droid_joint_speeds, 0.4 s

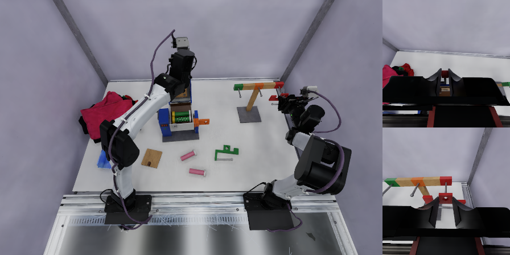R joints -26 88 37 51 -29 3, 426 -418 210, 100 5 1, 6 -100 -5, 34. L joints -35 114 114 -23 -37 -13, 508 61 319, 95 6 -31, 6 -100 0, 18. Camera -114 14 860, 51 1 -86, -1 -100 -2

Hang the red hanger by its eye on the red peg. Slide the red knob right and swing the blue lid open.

[0.00, 0.00, 0.00, 0.00, 0.00, 0.00, 1.00, 0.04, 0.09, 0.10, -0.01, 0.02, 0.00, 1.00]
